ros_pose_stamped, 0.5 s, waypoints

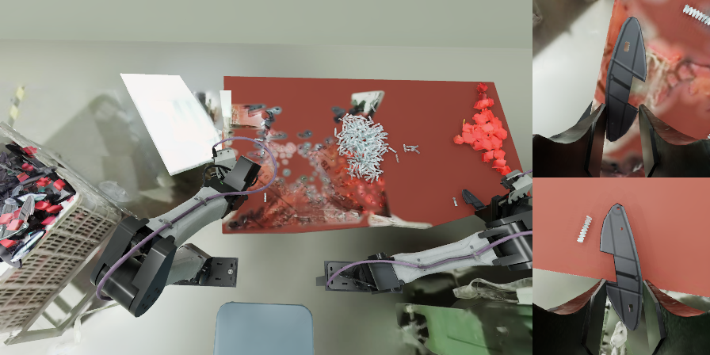R 202 -605 31, 60 30 -74, 45 -89 0, 36. L 231 160 27, 51 23 -83, 33 -94 -6, 33. Camera -40 32 854, 37 2 -93, 4 -100 -1
right_pose: {position: {x: 0.2020, y: -0.6049, z: 0.0312}, orientation: {x: -0.908, y: -0.213, z: -0.350, w: 0.084}}
right_gripper: {position: 0.0361}
left_pose: {position: {x: 0.2313, y: 0.1602, z: 0.0272}, orientation: {x: -0.945, y: -0.152, z: -0.281, w: 0.075}}
left_gripper: {position: 0.0331}

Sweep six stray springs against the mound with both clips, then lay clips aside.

right_pose: {position: {x: 0.2019, y: -0.6025, z: 0.0228}, orientation: {x: -0.908, y: -0.212, z: -0.350, w: 0.090}}
right_gripper: {position: 0.0000}
left_pose: {position: {x: 0.2550, y: 0.1541, z: 0.0239}, orientation: {x: -0.930, y: -0.157, z: -0.326, w: 0.061}}
left_gripper: {position: 0.0000}
